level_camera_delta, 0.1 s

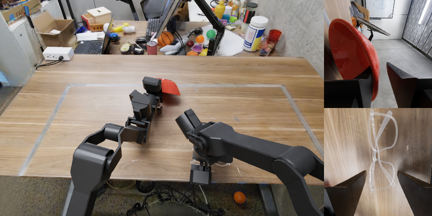R 130 610 347, 13 92 38, -14 40 -91, 57. L -10 517 615, 30 -13 95, -4 -99 -13, 21. Camera 641, 0 73 68, 100 0 0

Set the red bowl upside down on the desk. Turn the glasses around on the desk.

R500496498500500500501 L497502489495499506523
